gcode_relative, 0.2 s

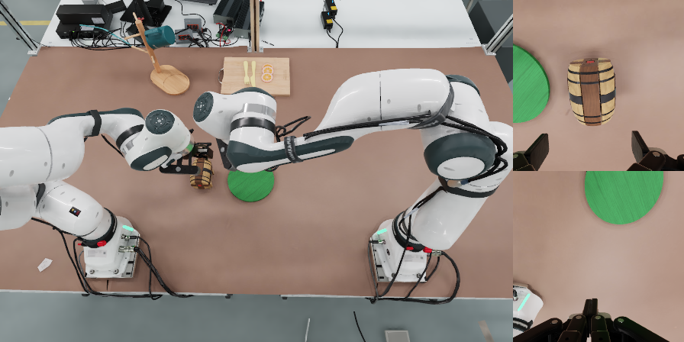R 185 -66 303, 15 -48 -87, 95 30 0, 4. L 242 214 174, 25 -3 -97, 5 100 -2, 89. Camera -281 -27 1123, 44 2 -90, 2 -100 -1

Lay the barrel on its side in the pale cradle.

T1 G91 G1 X0.0 Y0.0 Z0.0 A0.0 B0.0 C0.0 S4.2
T2 G91 G1 X0.1 Y0.3 Z-0.4 A0.0 B0.0 C0.0 S89.6
